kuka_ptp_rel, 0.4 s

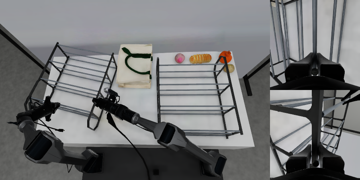R joints 59 147 -124 3 9 80, 323 314 179, 41 78 -47, 9 48 87, 15. L joints 57 101 -66 -44 54 6, 297 541 188, 58 -17 -80, -78 18 -60, 8. Camera 18 7 1084, 38 8 -92, 2 -100 -8

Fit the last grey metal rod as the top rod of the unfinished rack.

R: GRIP(0.0)
L: PTP_REL {A1 0.21, A2 -0.31, A3 1.10, A4 -1.19, A5 -0.69, A6 1.41}
L: GRIP(0.0)
